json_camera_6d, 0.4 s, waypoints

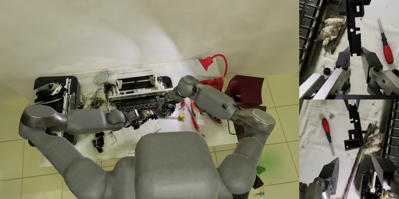R 64 78 1332, -40 48 78, -44 -85 30, 51. L -40 131 1355, 43 10 90, 39 88 -28, 17. Camera 1423, 1 -34 -94
{"right": {"position": [0.064, 0.078, 1.332], "rotation": [-0.803, 0.225, -0.551, -0.442, -0.846, 0.299], "gripper": 0.051}, "left": {"position": [-0.040, 0.131, 1.355], "rotation": [0.813, -0.472, -0.341, 0.389, 0.876, -0.285], "gripper": 0.017}}

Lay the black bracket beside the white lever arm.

{"right": {"position": [0.064, 0.079, 1.332], "rotation": [-0.804, 0.230, -0.549, -0.445, -0.844, 0.299], "gripper": 0.052}, "left": {"position": [-0.038, 0.128, 1.358], "rotation": [0.830, -0.435, -0.348, 0.346, 0.893, -0.288], "gripper": 0.000}}
